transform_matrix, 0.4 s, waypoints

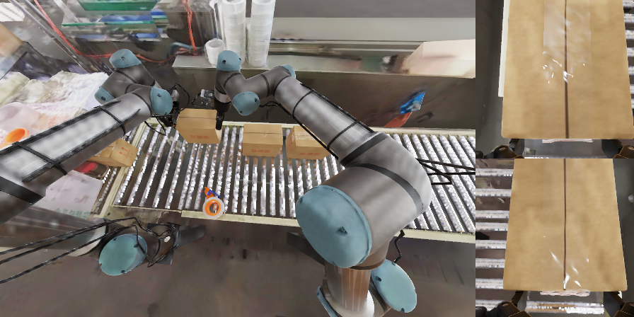R 582 176 179, 0 26 -97, 100 0 0, 88. L 583 391 175, 0 -16 -99, -100 0 0, 88. Camera 148 27 740, 39 6 -92, 8 -100 -4
right matrix: -0.003 1.000 0.000 0.582 0.966 0.003 0.257 0.176 0.257 0.000 -0.966 0.179; gripper: 0.088
left matrix: 0.003 -1.000 -0.005 0.583 -0.987 -0.002 -0.159 0.391 0.159 0.005 -0.987 0.175; gripper: 0.088

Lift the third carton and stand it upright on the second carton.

right matrix: -0.009 1.000 0.001 0.567 0.963 0.009 0.271 0.158 0.271 0.004 -0.963 0.209
left matrix: -0.004 -1.000 0.000 0.571 -0.986 0.004 -0.169 0.359 0.169 -0.001 -0.986 0.205
